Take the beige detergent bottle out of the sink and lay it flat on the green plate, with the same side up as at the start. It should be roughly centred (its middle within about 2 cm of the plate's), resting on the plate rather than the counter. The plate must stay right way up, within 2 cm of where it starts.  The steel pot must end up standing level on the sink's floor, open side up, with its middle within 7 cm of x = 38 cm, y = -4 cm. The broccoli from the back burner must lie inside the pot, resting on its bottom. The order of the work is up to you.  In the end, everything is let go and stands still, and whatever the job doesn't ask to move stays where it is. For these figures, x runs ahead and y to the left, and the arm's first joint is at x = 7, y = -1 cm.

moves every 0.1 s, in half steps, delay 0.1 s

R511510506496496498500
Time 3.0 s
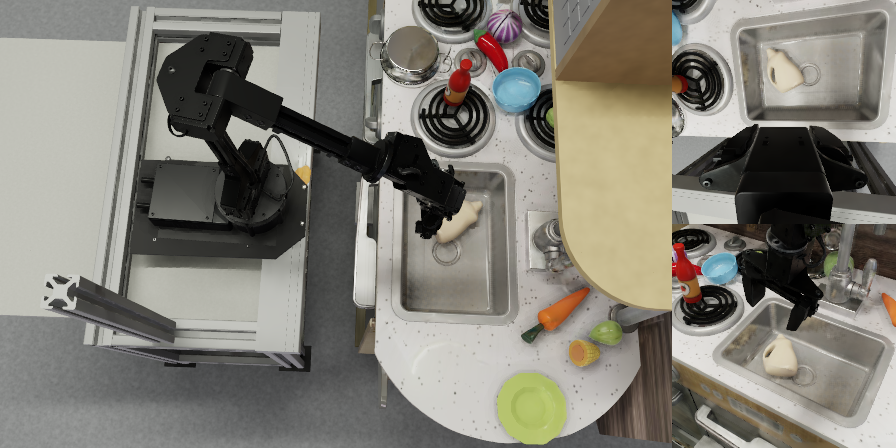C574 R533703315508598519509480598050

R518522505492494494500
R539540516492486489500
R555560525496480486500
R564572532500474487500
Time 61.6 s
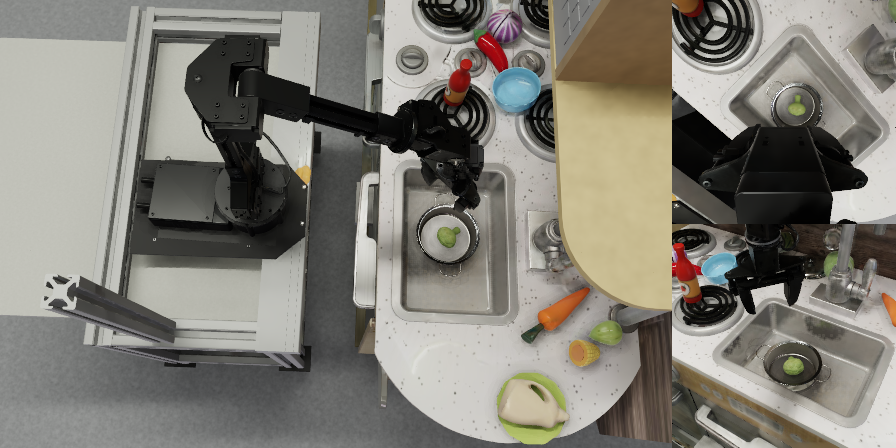C574 R541708322512599502431507572046

hold
hold
hold
hold
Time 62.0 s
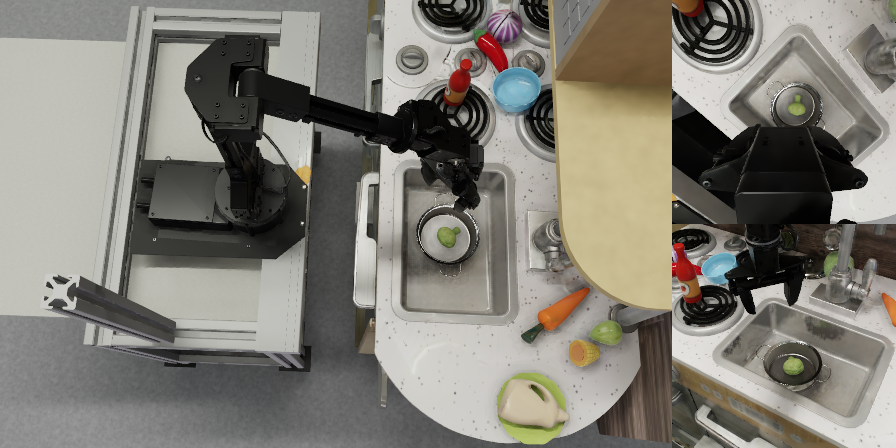C574 R541708322511599502431507572046

hold
hold
hold
hold
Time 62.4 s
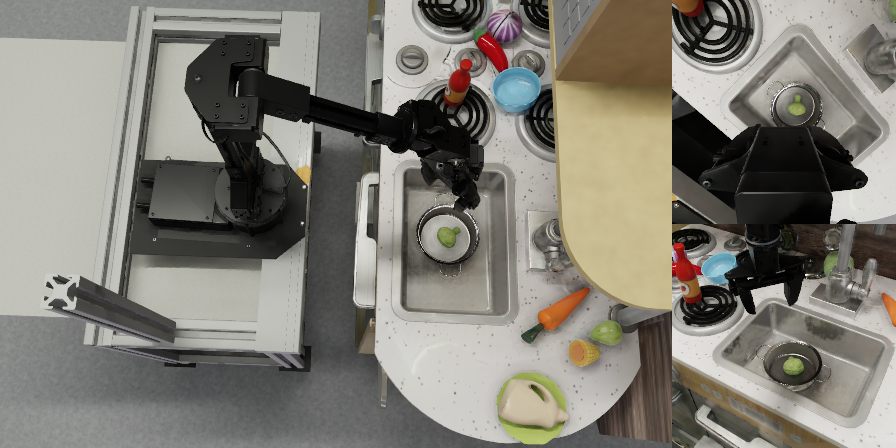C574 R541708322511599502431507572046

done
